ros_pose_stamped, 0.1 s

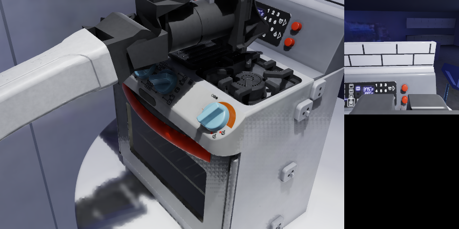R 640 -78 420, 99 -13 0, -13 -99 -1, 0. Camera 147 -413 670, 54 60 -58, 74 -67 0
pose: {position: {x: 0.6400, y: -0.0780, z: 0.4195}, orientation: {x: 0.704, y: -0.050, z: 0.707, w: 0.041}}
gripper: {position: 0.0000}

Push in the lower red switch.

pose: {position: {x: 0.6530, y: -0.0846, z: 0.3990}, orientation: {x: 0.717, y: -0.047, z: 0.695, w: 0.043}}
